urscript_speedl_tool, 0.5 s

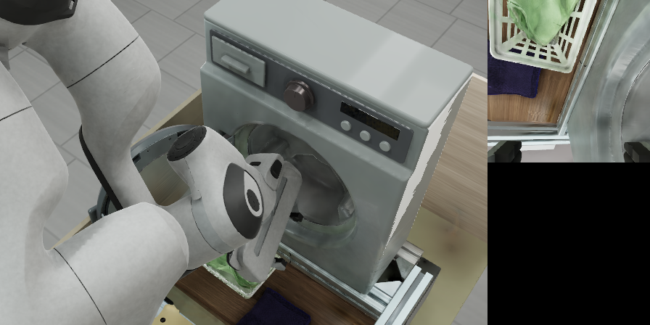R 75 872 553, 55 83 -3, 35 -20 92, 78. Camera 1041, 0 77 64, 100 0 0

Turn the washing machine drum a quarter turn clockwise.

speedl(in_tool([-0.054, 0.007, 0.028, -0.08, -0.20, -0.14]), a=5)
rq_move(0)
